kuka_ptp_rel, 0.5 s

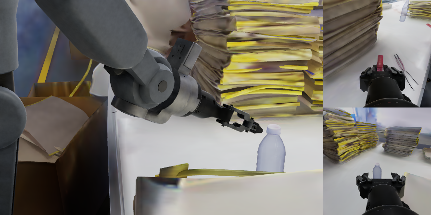R joints -61 -13 -26 115 84 20 6, 443 -421 228, 85 18 -50, 21 -98 0, 89. L joints 12 -45 60 -38 -52 -15 56, 595 277 39, 27 -69 -67, -93 -36 -1, 24. Camera -80 -1118 603, 41 83 -37, 90 -44 0

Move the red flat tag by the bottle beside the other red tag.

R: GRIP(89.6)
L: PTP_REL {A1 3.81, A2 5.99, A3 -3.78, A4 -29.88, A5 3.35, A6 15.97, A7 -19.05}
L: GRIP(0.3)
